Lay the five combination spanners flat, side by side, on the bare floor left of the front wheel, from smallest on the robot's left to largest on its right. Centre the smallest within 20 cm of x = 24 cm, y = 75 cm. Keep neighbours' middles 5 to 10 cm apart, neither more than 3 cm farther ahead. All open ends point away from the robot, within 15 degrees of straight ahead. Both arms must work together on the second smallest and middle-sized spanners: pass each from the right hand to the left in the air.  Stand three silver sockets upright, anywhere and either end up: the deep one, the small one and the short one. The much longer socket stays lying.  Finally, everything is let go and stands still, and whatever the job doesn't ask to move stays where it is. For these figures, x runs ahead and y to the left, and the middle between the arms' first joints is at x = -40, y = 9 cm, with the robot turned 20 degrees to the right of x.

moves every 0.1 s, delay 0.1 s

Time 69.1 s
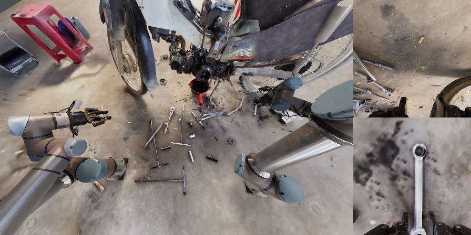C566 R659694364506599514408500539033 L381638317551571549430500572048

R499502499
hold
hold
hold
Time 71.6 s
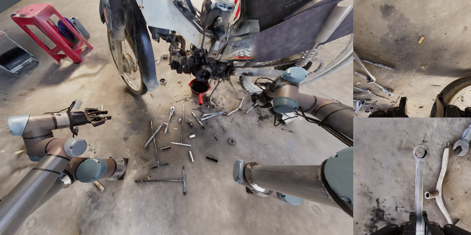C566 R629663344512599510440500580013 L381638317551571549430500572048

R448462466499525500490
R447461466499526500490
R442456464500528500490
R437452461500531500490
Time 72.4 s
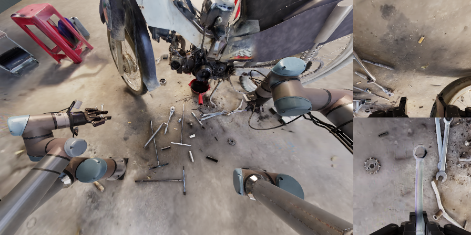C566 R601642326515599503483500598013 L381638317551571549430500572048

R455465471500522500490
R466474478500516500490
R477482485500511500490
R487490491500506500490
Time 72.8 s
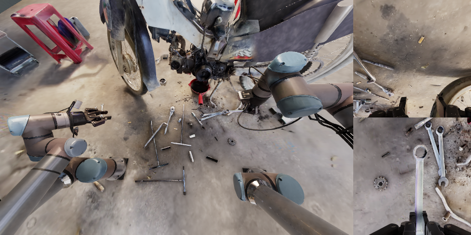C566 R591635319515599500500500600013 L381638317551571549430500572048

R494495496499503500490
R497498498
hold
hold
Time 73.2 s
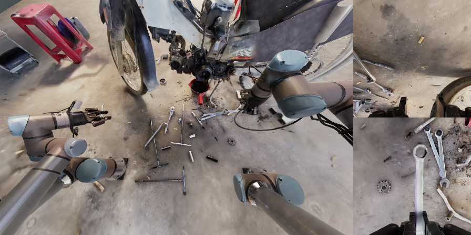C566 R589633317515599500504500600013 L381638317551571549430500572048

hold
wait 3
R497499503
R488497509501501500490
R473494518501502501490
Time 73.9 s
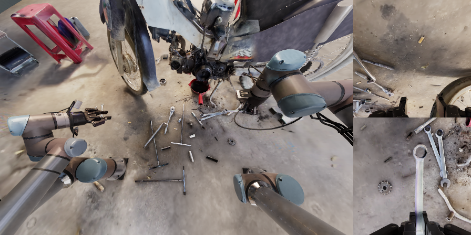C566 R588633317516599499504501600013 L381638317551571549430500572048

R454492528501504501490
R431491537501505502490
R408492543501507502490
R384495545500508502490
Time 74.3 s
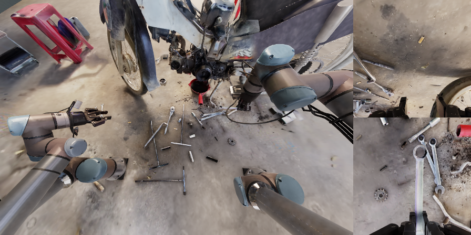C566 R579631323515599499506500600013 L381638317551571549430500572048

R404497535500506501490
R386503530500507501490
R368509523500508501490
R391509516500506501490
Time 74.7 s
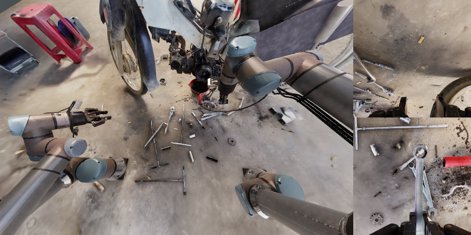C566 R550630333513599498513500599013 L381638317551571549430500572048

R370516507500507501490
R353524495499508500490
R380521492499506500490
R364529479499507499490
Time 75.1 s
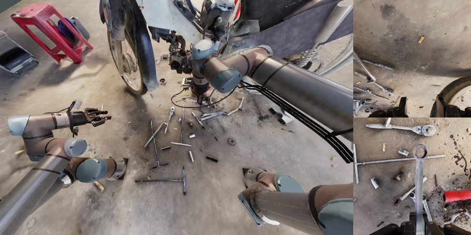C566 R518634334513599497519500598013 L381638317551571549430500572048

R400523480500505500490
R384531468500506499490
R373538454500507499490
R396532459500506499490
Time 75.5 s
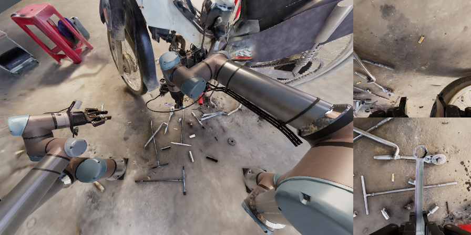C566 R494640329513599496523501597013 L381638317551571549430500572048

R390538448500506499490
R394540440500506499490
R418532451500505499490
R422533448500504499490
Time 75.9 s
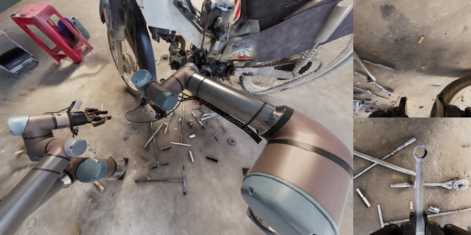C566 R468649317514599496528500596013 L381638317551571549430500572048

R434529451500504499490
R447524459500503499490
R464517470
R478511481
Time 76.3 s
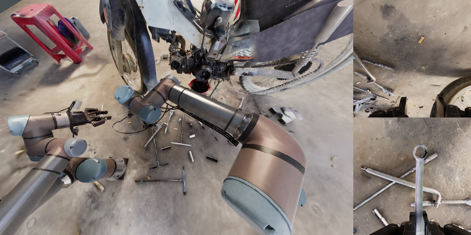C566 R450656304515599495531500595013 L381638317551571549430500572048

R489506490
R494503495
R497501498
R499501499
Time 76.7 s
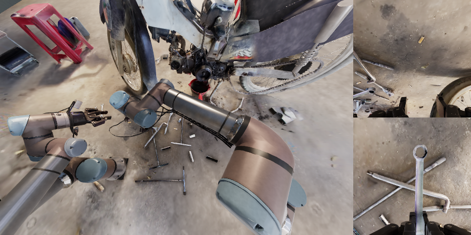C566 R448658302515599495532500595013 L381638317551571549430500572048

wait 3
L504501500500503500500
L515506501500510501500
L532512501499520503500
L551520500498532504500
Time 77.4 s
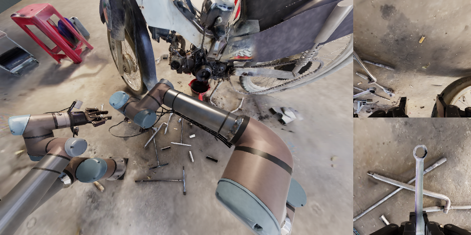C566 R447658302515599495532500595013 L382638317552571547433500574048

L569527497498543504500
L583533492498552503500
L592537485499558502500
L595539478499561499500
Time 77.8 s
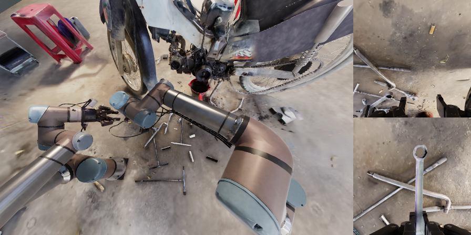C566 R448658302515599495532500595013 L400645317563574524465500594048

L592539473500559497500
L584537469500555496500
L571532470500546495500
L553524475499535496500
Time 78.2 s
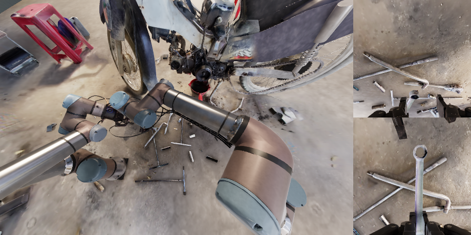C566 R448658302515599495532500595013 L422655311568573491513500599048

L534516483499522497500
L520509490499513498500
L510504495500507499500
L505502497500503499500
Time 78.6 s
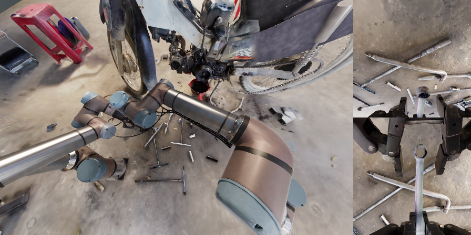C566 R448658302515599495532500595013 L430659308567571478531500595048

L503500499
hold
hold
hold
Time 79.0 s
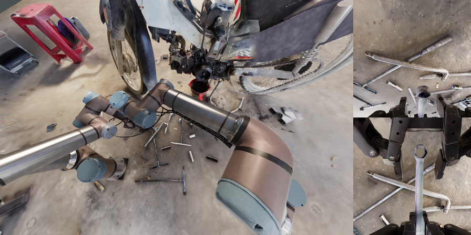C566 R448658302515599495532500595013 L430659307567571477532500595048

hold
L499500500500500500460
L499500500500500500460
L499500500500500500460
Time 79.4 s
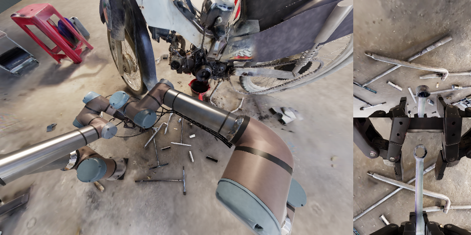C566 R448658302515599495532500595013 L430659307567570477532500595048

hold
L499500500500500500463
L500500500500500500478
L500500500500500500489
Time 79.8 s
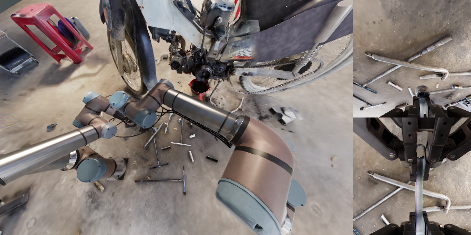C566 R447658302515599495532500595013 L430659307567570477532500595011

L500500500500500500489
L500500500500500501489
hold
R500500500500500500520
R500500500500500500520
R500500500500500500520
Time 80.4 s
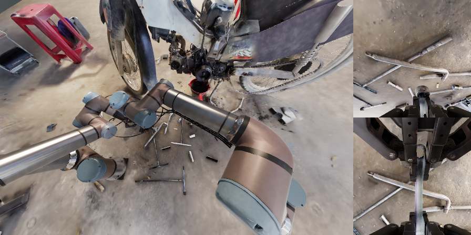C566 R447658302515599495532500595013 L430659307567571477532500595011

R500499500500500500520
R505488499500500500518
R509476497
R526462496500494502500
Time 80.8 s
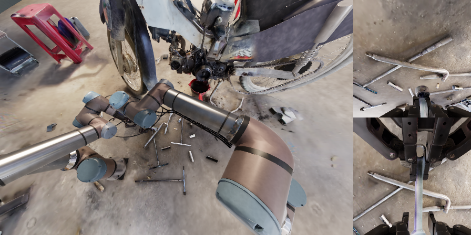C566 R448657301515599495532500595032 L430659307567571477532500595011

R540451495501490503500
R556448494501484505500
R566448493501481506500
R572449493501478507500
